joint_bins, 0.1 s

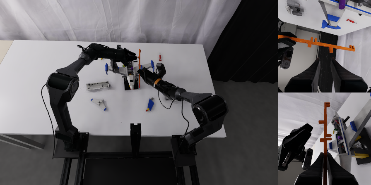R joints 22 90 -36 -25 -36 92, 346 -44 205, 70 66 -25, 1 -36 -93, 7. L joints -18 110 -85 -76 54 -90, 422 -4 245, 26 -87 -41, 93 34 -14, 22. Camera -191 -29 918, 49 -1 -87, 2 -100 2

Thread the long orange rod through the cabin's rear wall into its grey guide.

128 128 128 128 128 128 0 128 128 128 129 127 127 58
